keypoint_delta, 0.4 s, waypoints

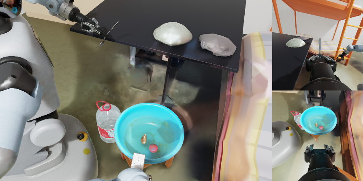R 20 875 338, 9 90 43, 98 1 -21, 60. L -136 529 864, 84 33 -44, -42 -15 -90, 8. Camera 1339, 1 72 69, 100 -1 0

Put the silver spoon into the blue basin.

R500500500496500501505500499 L571603399508468500503467484
